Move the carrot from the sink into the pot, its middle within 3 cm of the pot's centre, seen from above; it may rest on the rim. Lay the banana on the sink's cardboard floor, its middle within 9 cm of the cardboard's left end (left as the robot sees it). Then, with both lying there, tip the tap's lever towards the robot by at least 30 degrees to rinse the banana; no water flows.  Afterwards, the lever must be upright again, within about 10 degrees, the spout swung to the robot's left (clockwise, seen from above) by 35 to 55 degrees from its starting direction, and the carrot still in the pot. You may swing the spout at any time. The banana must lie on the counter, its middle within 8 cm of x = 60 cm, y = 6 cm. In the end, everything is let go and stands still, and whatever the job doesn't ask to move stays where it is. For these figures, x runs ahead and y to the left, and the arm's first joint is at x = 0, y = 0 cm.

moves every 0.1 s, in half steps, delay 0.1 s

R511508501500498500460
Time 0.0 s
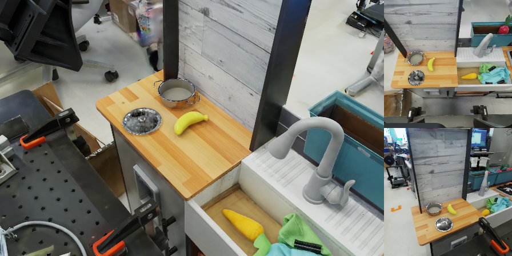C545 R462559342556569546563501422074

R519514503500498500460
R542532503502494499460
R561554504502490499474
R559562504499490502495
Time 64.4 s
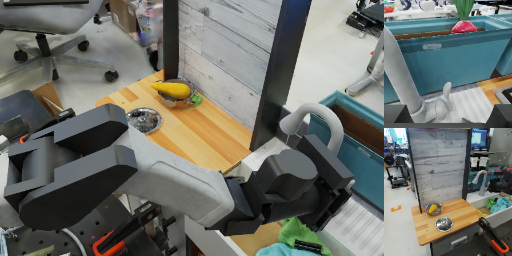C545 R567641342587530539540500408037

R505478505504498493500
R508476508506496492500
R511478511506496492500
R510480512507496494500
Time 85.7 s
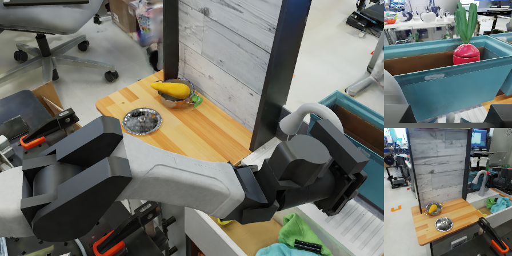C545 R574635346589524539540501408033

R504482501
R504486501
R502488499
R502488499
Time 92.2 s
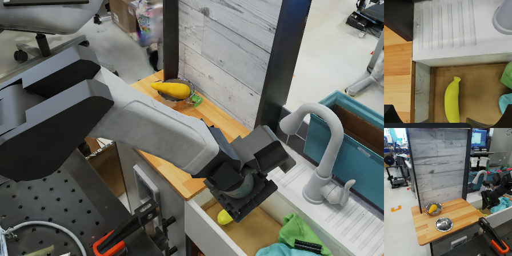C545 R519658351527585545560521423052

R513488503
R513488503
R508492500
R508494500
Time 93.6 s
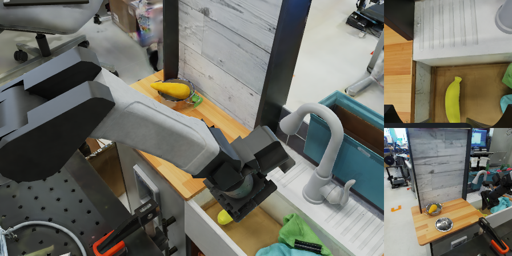C545 R520657352527585545561521423052

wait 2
R501502502
R501508502498498499500
R504522505497496497500
R506538507495494495500
R508556508492490494500
R505576511490488494500
R491576505489490499500
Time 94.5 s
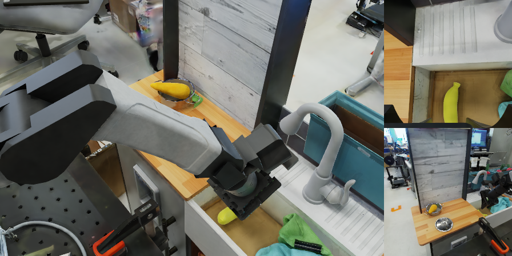C545 R523658353530584546563519425052

R484580500488492501500
R487572499490492501500
R496564499489494499500
R495560497489496499500
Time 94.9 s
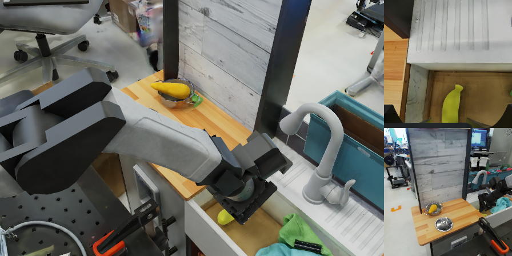C545 R523665355528584546566518427052

R491556496490496501500
R489556497490498501500
R486554495490498503500
R486556494490498503500
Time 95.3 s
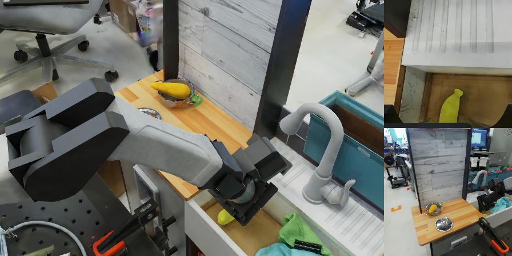C545 R524668356529583547568517428052

R486556494490498503500
R485552492491500505500
R483548490491500505500
R481542491491500505500
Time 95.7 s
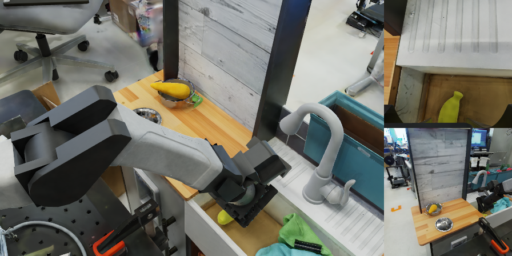C545 R525671356529583547568516429052

R480540489489500505500
R480540489489500505500
R480538489489500505500
R478536489491500507500
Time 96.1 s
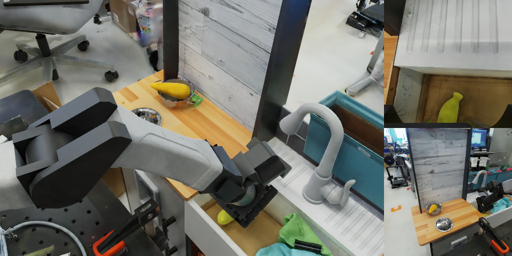C545 R525672357530583547568515429052

R481528491493500506500
R490514492495500504500
R494504493
R494504493
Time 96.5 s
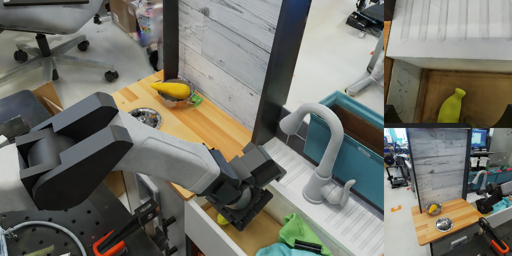C545 R523675356528585544569514429052

R495504495
R495504495
R495504495
R495504495
R495504495
R495504495
R495504495
R495504495
R495504495
R495504495
R495504495
R495504495
R495504495
R495504495
R496504495
R495504495499502502495
R495504497499500502495
R493502498501500504490
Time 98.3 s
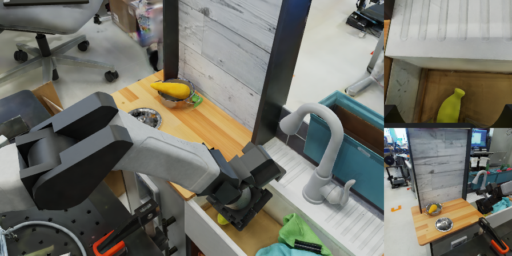C545 R523675356529585543569513429047

R492502500502500506490
R490502503502500506490
R489500507504500505490
R491500505504500505490
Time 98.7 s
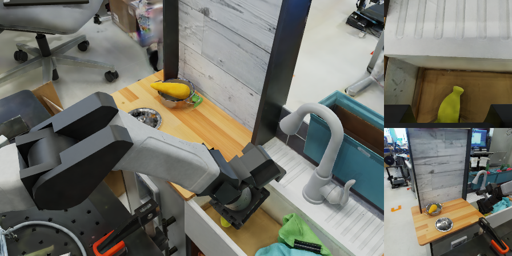C545 R524676355530586542569511428032

R491500505504500505490
R491500505504500505490
R491500507504500505495
R493500506504500505490
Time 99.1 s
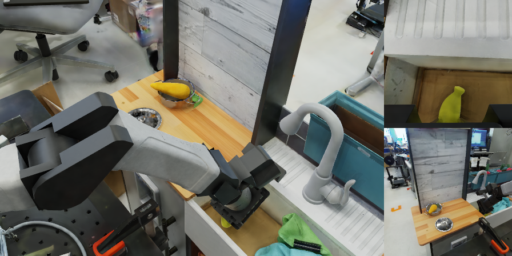C545 R524676355530586542569511428028

R495500505505500503495
R495500505503500503495
R497500505502500501495
R499500502502500501505
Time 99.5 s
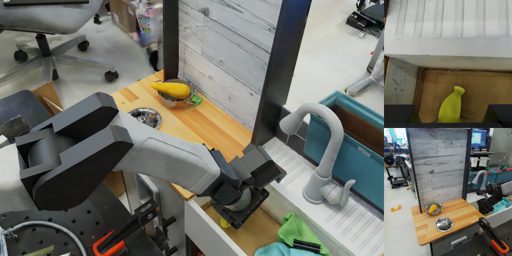C545 R523675355529586543568513428028

hold
hold
hold
hold
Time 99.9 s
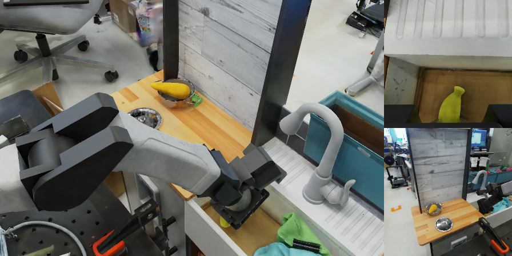C545 R523675355529586543568514428028

R512478507501498496500
R525456514504498491500
R533428514505500488500
R541400514506500486500
R546362510506502484500
R561366512506502478500
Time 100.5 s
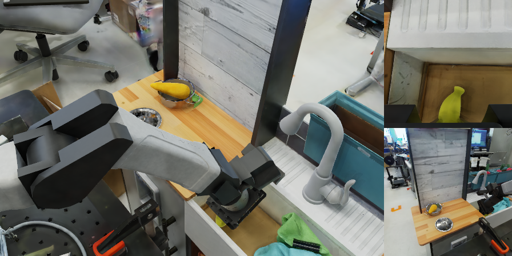C545 R519674354523587543567518428028

R579374522508502469500
R590392527510500462500
R586370520510502462500
R581378517509502464500
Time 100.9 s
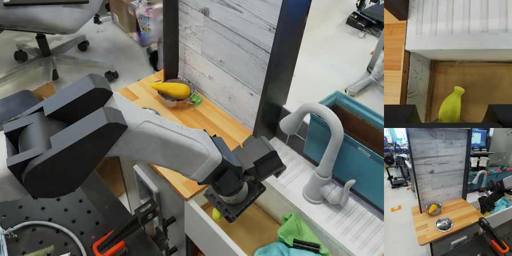C545 R518668354520588543566520428028

R587380522510502462500
R596388525512500459500
R583362531512502459500
R578372528510502462500
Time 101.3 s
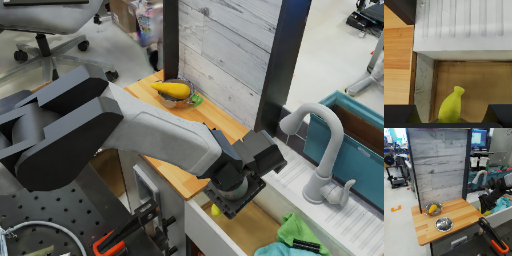C545 R517664354520588543566520427028

R582376527510502460500
R595388528511502458500
R581366530512504459500
R576374529510504460500
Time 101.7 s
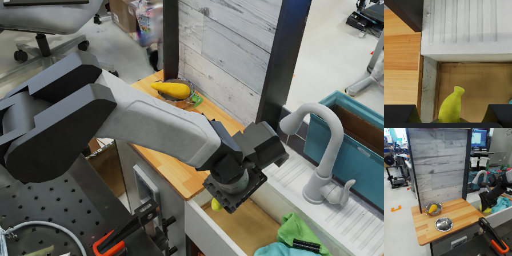C545 R517659354521588543565521427028

R578378528510502460500
R588388532511502458500
R562378553511502458500
R537362575511504458500
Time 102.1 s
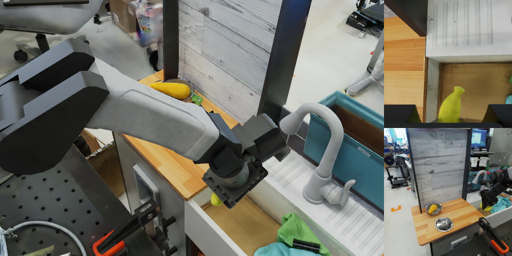C545 R516655354521587544564521426028

R544364575511502456500
R575370569511502451500
R601388549513504449500
R587398551513508451500
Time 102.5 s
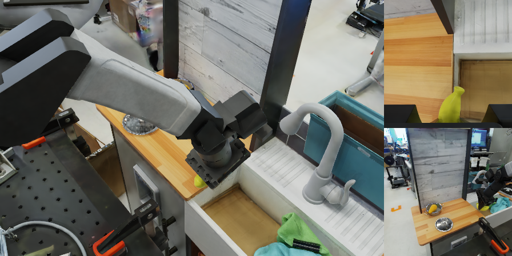C545 R508649362518588544565523428028

R570396566513510451500
R556390584513510451500
R564388580513508451500
R579390569515506450500
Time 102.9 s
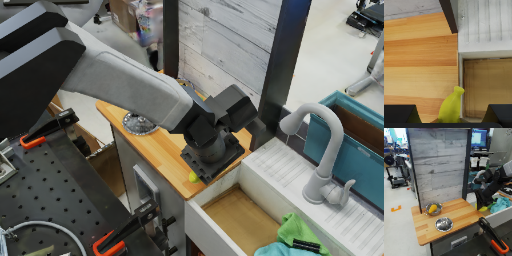C545 R505649365520588543563522426028

R594394547515506450500
R583404554514508453500
R568412573514510453500
R554416591516510452500
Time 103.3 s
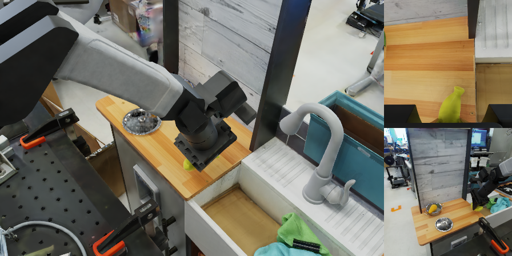C545 R503647371521587544563522426028

R543434604514508455500
R541446605515508456500
R556450588515508458500
R571468563516510460500
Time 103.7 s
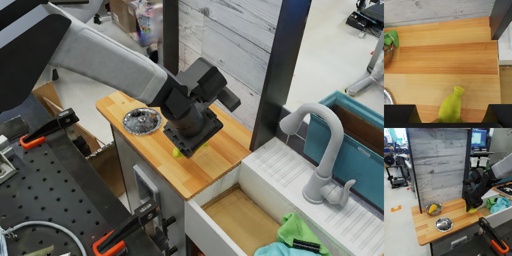C545 R496648381523587544564520426028

R578482549514510461500
R582490540512510461500
R580486540511508464500
R585472543513508463500
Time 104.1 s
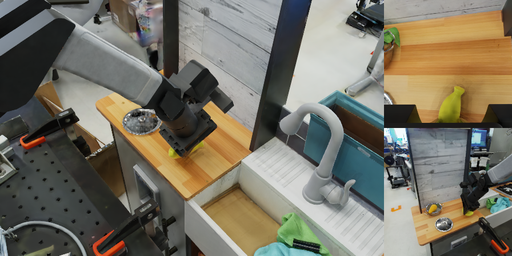C545 R495652383524587543563520425028

R582466542515506463500
R575472537513506463500
R570478537511506464500
R568484537509506466500
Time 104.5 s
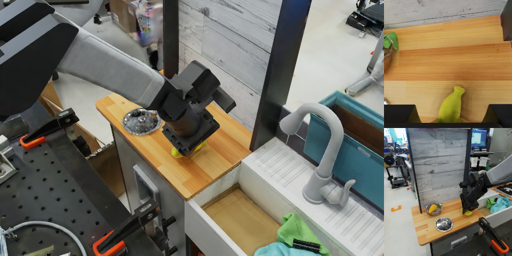C545 R497653385526586544562520424028

R566488536509504466500
R563492534507504467500
R558492530508504469500
R558492530508504469500
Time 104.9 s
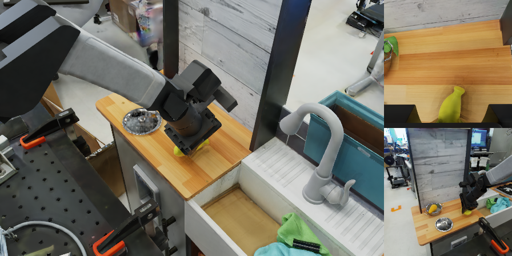C545 R498653386527585545562520424028

R556492530508504469500
R558492530508504469500
R558492530508504469500
R556492530508504469500
R556492530508504469500
R556492530508504469500
R546494523506502476500
R533496516503502482500
R519500509501500489500
R509502502501500496500
R509502502501500496524
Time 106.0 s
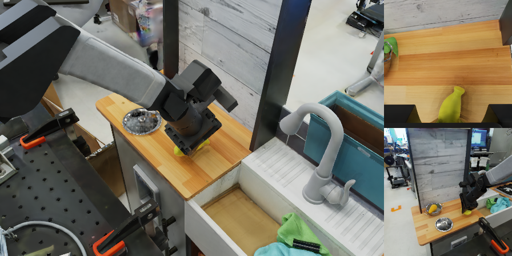C545 R498653386527585545562520424028

R509502502501500496524
R512504499498502494515
R520508490493502489500
R520508488493502489500
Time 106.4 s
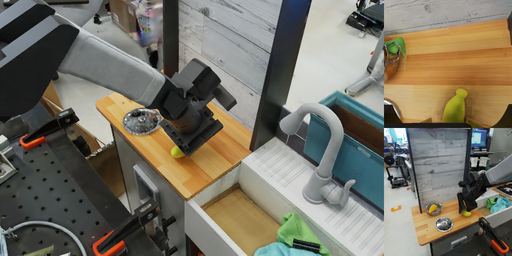C545 R496652388524585548562524425052

R522508488493504489500
R530484496496504485500
R535460505501502481500
R541436512504502478500
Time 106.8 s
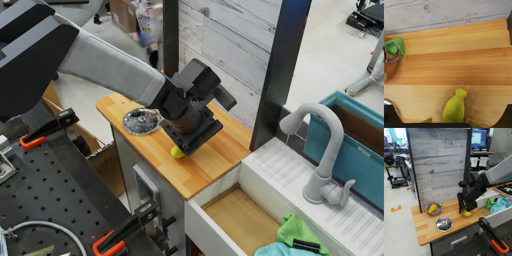C545 R496653388524585547562524425052

R546412516506502476500
R542386515507502473500
R539360514508502469500
R546360523512500468500
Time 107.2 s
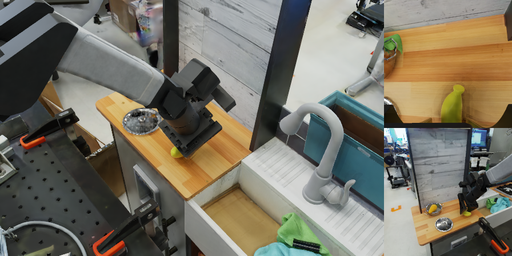C545 R496653386524586545561523424052

R558368536517500464500
R546366533515498465500
R524364518511496466500
R510354512509494464500
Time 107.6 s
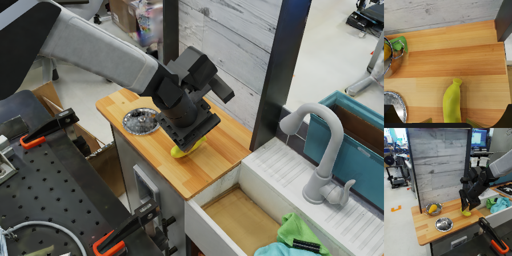C545 R494645383525587543560520423052

R523362525513494463500
R526356528512494461500
R525368524513494463500
R516378514509494466500
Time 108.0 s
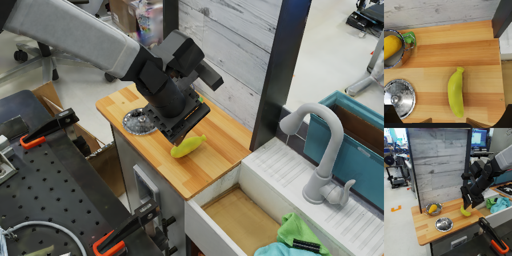C545 R489636380527587541562517424052

R526392520510496468500
R537404527512496470500
R541416530512496470500
R540420531513496472500
